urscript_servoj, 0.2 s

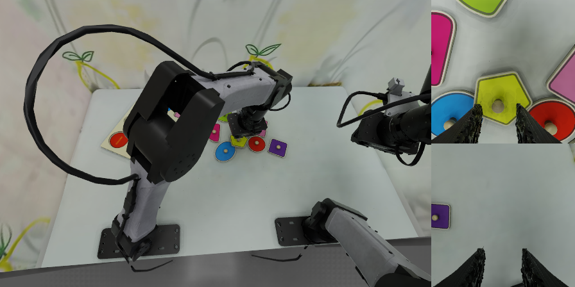R joints -29 55 60 -73 -2 -7, 179 -318 183, 34 -13 -93, -38 -93 0, 33. L joints -49 121 94 -62 -9 -61, 288 -59 41, 13 9 -99, 21 -98 -6, 32. Camera -29 58 578, 47 -6 -88, -6 -100 4
servoj([-0.5003, 0.9680, 1.0512, -1.2747, -0.0430, -0.1167]) # right
rq_move(166) # right
servoj([-0.8490, 2.1112, 1.6465, -1.0820, -0.1518, -1.0649]) # left
rq_move(169) # left

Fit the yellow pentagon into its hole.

rq_move(162) # right
servoj([-0.8510, 2.1249, 1.6234, -1.0572, -0.1563, -1.0669]) # left
rq_move(168) # left
